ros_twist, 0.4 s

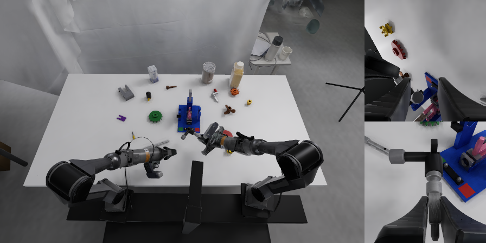R 251 -74 87, 47 63 -62, 80 -59 0, 12. L 172 69 94, 32 -76 -56, 23 64 -74, 27. Camera -173 38 927, 52 -2 -85, -1 -100 2

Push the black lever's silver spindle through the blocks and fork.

right_twist: {linear: {x: -0.064, y: 0.036, z: -0.016}, angular: {x: -0.01, y: -0.04, z: 0.36}}
right_gripper: {position: 0.000}
left_twist: {linear: {x: -0.001, y: -0.001, z: 0.000}, angular: {x: 0.00, y: -0.01, z: -0.01}}
left_gripper: {position: 0.025}
